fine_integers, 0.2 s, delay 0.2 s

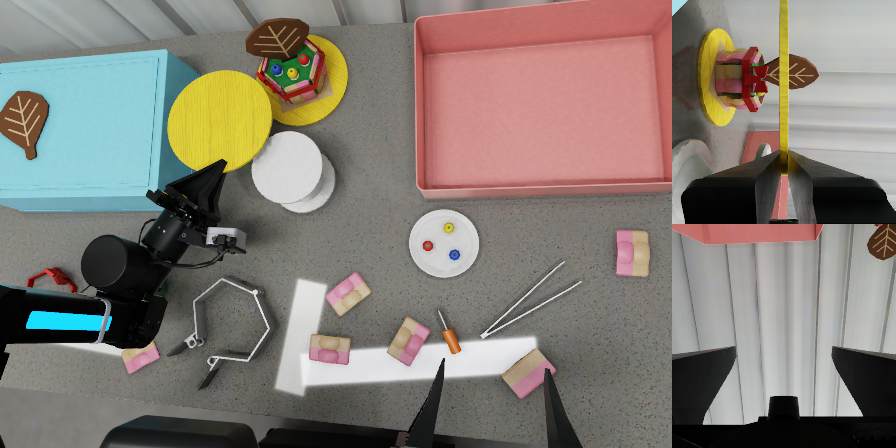R 248 -257 278, 100 -4 -9, 4 100 2, 84. L 481 88 121, 84 -54 -9, 8 -4 100, 5. Camera 322 -210 726, 13 21 -97, 3 -98 -21
24800,-25703,27753,510,16562,-171,8380,48094,8766,12113,15019,8276,7399,484

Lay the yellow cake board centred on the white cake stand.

24801,-25705,27759,514,16560,-170,8380,43994,4177,13133,16101,3949,3730,0
